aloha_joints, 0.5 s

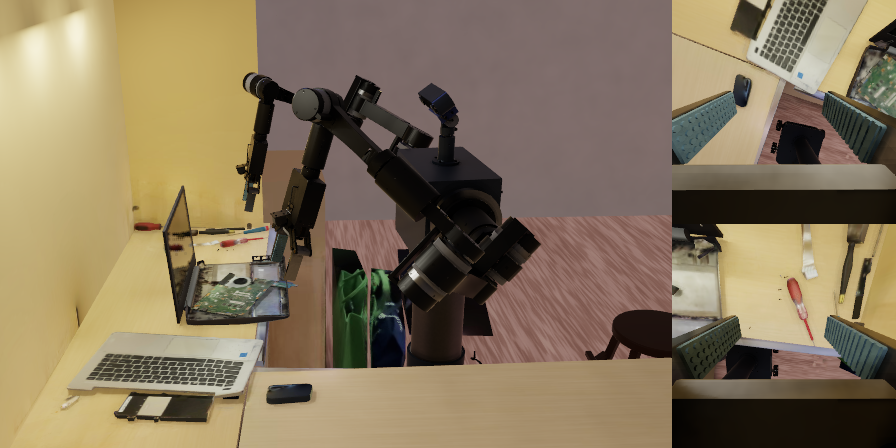R joints 27 42 -79 97 102 30, 535 -356 134, 21 0 -98, 3 -100 1, 84. L joints -42 45 -82 76 -112 128, 485 331 223, 29 5 -96, 22 -97 2, 84. Torso joints 270. Base. Camera 578 1723 832, -14 -93 -34, -99 15 0
[-0.740, 0.779, -1.433, 1.332, -1.950, 2.242, 1.00, 0.468, 0.726, -1.380, 1.697, 1.788, 0.518, 1.00, 0.270, 0.000, 0.000, 0.000]

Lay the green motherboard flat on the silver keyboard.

[-0.599, 1.274, -1.141, 1.312, -1.803, 2.356, 1.00, 0.467, 0.726, -1.380, 1.697, 1.788, 0.518, 1.00, 0.270, 0.000, 0.000, 0.000]
